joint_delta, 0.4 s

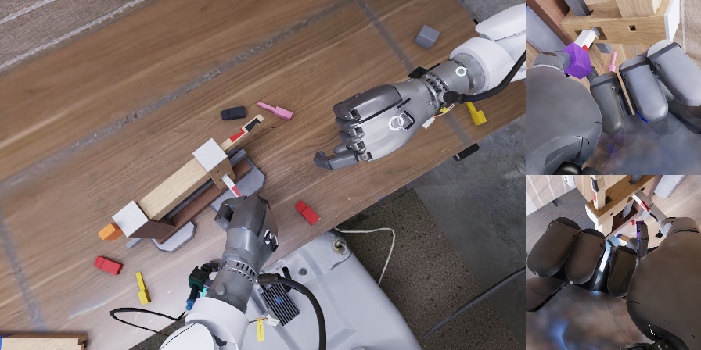R joints -21 -69 -34 -96 -87 57 -54, 458 -174 230, 23 48 -85, -14 -85 -52, 32, tips -23 -143 236, -19 -179 235, -4 -138 138, 19 -142 130, 32 -145 124. L joints 42 40 31 -131 92 -45 -30, 464 6 148, 64 17 -75, 37 -92 12, 22, tips -46 151 227, -45 181 229, -18 138 131, 4 142 127, 22 145 123. Camera 386 2 768, 18 -11 -98, -54 -84 0

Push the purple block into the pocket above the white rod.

R500500500500500500500503t500500500i500500500 L551537656476931654630478l500500500
